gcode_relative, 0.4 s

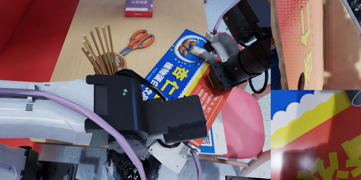R 257 -166 152, 30 17 -94, 48 -88 0, 0. L 102 2 141, 28 -15 -95, -81 50 -32, 38. Camera -39 6 581, 50 8 -86, 8 -100 -5

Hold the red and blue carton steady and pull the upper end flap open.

T1 G91 G1 X0.0 Y-0.1 Z0.0
T2 G91 G1 X-5.7 Y3.4 Z-1.3 A0.0 B0.0 C0.0 S37.0
